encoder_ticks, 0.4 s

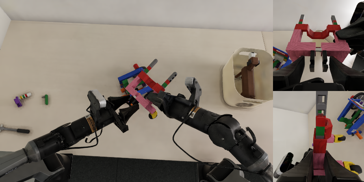R joints 41 57 -46 33 26 41, 204 -43 307, 48 74 -47, -10 -49 -87, 17. L joints -54 60 -24 15 -20 -38, 198 27 267, 57 -80 -21, -69 -60 41, 45. Camera -3 0 878, 37 2 -93, 6 -100 0
2515,2692,1519,2429,2340,2519,17,1437,2727,1773,2217,1825,1616,45

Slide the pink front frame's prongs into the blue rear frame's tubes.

2515,2693,1519,2429,2340,2519,0,1436,2730,1771,2215,1823,1618,1
